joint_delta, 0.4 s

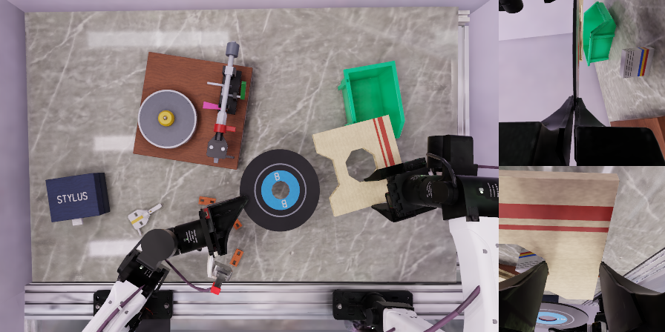R joints -4 100 83 -75 -6 72, 299 -271 130, -3 12 -99, -97 -25 0, 57. L joints -32 81 27 39 43 99, 278 22 169, 24 -95 -18, -5 17 -98, 3. Camera 359 1 856, 0 1 -100, 0 -100 -1

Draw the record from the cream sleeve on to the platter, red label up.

R438416409512528485459 L500500500500500500497
